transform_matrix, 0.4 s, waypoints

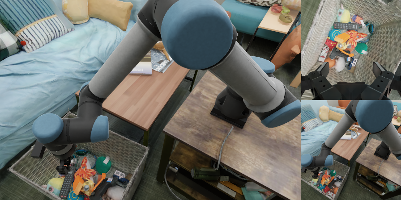R 449 520 19, 16 -14 -98, 52 -83 20, 85. Camera 37 680 725, 33 -62 -71, -84 -54 7
matrix: 0.839 0.520 0.158 0.449 0.541 -0.829 -0.141 0.520 0.057 0.204 -0.977 0.019; gripper: 0.085

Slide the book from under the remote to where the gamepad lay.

matrix: 0.646 0.749 0.151 0.479 0.763 -0.639 -0.097 0.421 0.024 0.178 -0.984 0.144
